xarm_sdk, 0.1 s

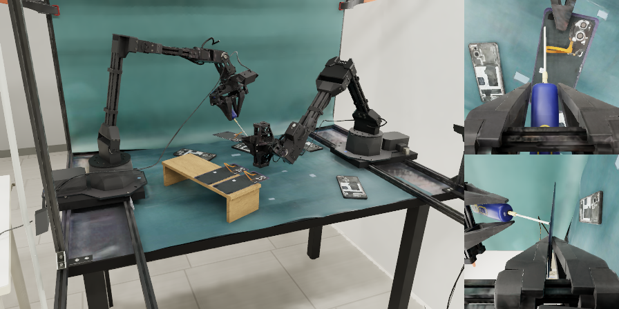R 45 1 122, 97 25 -1, 0 -2 -100, 2. L 112 29 191, -11 -20 -97, -45 88 -13, 27. Camera -1128 477 553, 88 -31 -36, -33 -94 1
right.set_servo_cartesian([44.9, 1.5, 121.9, -90.5, -0.9, -75.6])
right.set_gripper_position(24)
left.set_servo_cartesian([112.0, 28.8, 190.5, -172.5, -10.5, -154.2])
left.set_gripper_position(373)

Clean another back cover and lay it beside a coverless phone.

right.set_servo_cartesian([44.8, 1.7, 122.2, -90.4, -0.9, -75.6])
right.set_gripper_position(0)
left.set_servo_cartesian([101.3, 25.1, 190.6, -172.7, -11.4, -154.2])
left.set_gripper_position(0)
